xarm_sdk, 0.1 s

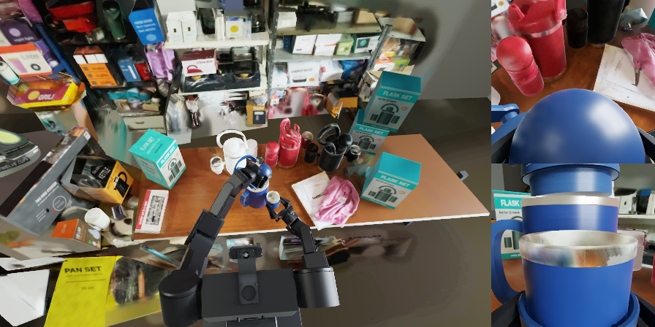R 492 -154 125, 76 61 23, 63 -78 -1, 75. L 568 -107 295, 52 -66 -54, -79 -61 -2, 80. Camera -149 -5 1415, 57 -1 -82, -7 -100 -3
right.set_servo_cartesian([491.9, -153.7, 125.1, -1.8, -76.6, -139.5])
right.set_gripper_position(642)
left.set_servo_cartesian([568.5, -107.2, 294.8, -177.9, -57.5, -54.3])
left.set_gripper_position(679)

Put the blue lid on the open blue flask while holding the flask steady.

right.set_gripper_position(468)
left.set_servo_cartesian([565.1, -107.0, 276.1, -178.5, -55.5, -53.9])
left.set_gripper_position(508)
